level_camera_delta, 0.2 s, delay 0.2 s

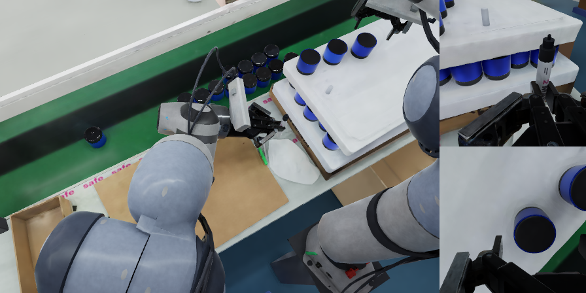R 430 682 643, -1 100 0, -90 -1 43, 88. L 171 792 404, 93 35 11, 12 -1 -99, 13. Camera 970, 0 92 40, 100 0 0

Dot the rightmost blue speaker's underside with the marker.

R501500508500500499499 L500500500500500500487
